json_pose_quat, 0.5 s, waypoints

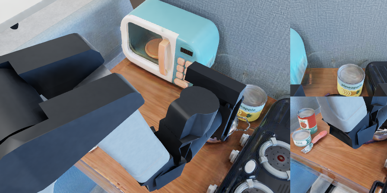R 442 -74 77, 98 0 -19, 0 -100 2, 34. Camera 42 -183 569, 51 40 -76, 61 -79 0
{"arm": {"position": [0.442, -0.074, 0.077], "rotation": [0.005, 0.772, 0.006, 0.636], "gripper": 0.034}}

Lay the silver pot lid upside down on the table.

{"arm": {"position": [0.431, -0.067, 0.064], "rotation": [-0.011, 0.782, 0.011, 0.623]}}
